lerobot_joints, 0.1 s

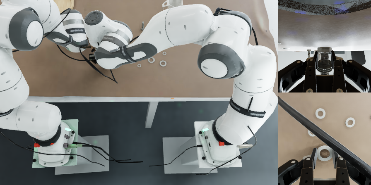R joints 42 25 19 -105 -12 129 64, 318 153 28, 1 0 -100, 6 -100 0, 34. L joints -10 18 -10 -131 -112 134 -30, 558 112 21, 38 -83 -41, 91 41 1, 31. Camera -219 6 985, 37 -2 -93, 0 -100 2
{"right_j1.pos": 42.2, "right_j2.pos": 25.4, "right_j3.pos": 19.3, "right_j4.pos": -104.9, "right_j5.pos": -11.8, "right_j6.pos": 128.7, "right_j7.pos": 64.4, "right_grip.pos": 39, "left_j1.pos": -9.8, "left_j2.pos": 18.0, "left_j3.pos": -10.0, "left_j4.pos": -130.7, "left_j5.pos": -112.2, "left_j6.pos": 134.0, "left_j7.pos": -29.6, "left_grip.pos": 35}

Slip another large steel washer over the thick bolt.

{"right_j1.pos": 36.8, "right_j2.pos": 21.1, "right_j3.pos": 21.0, "right_j4.pos": -105.1, "right_j5.pos": -7.0, "right_j6.pos": 126.6, "right_j7.pos": 54.7, "right_grip.pos": 0, "left_j1.pos": -10.0, "left_j2.pos": 18.8, "left_j3.pos": -10.0, "left_j4.pos": -130.4, "left_j5.pos": -111.8, "left_j6.pos": 134.2, "left_j7.pos": -29.7, "left_grip.pos": 0}
